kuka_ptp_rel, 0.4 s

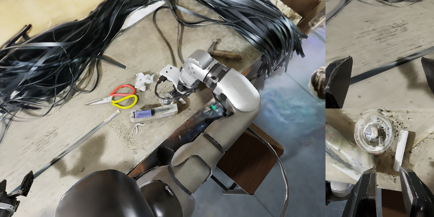R joints -32 -97 22 -3 109 80 -4, 195 -284 74, 9 12 -99, 13 -99 -11, 24. L joints -19 51 32 -24 6 81 -74, 290 276 116, 71 -33 -62, -36 -93 9, 80. Camera 49 -93 711, 22 -18 -96, -63 -77 0

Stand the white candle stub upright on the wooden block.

R: PTP_REL {A1 -1.99, A2 1.17, A3 1.70, A4 4.92, A5 0.79, A6 2.78, A7 -2.02}
R: GRIP(24.0)
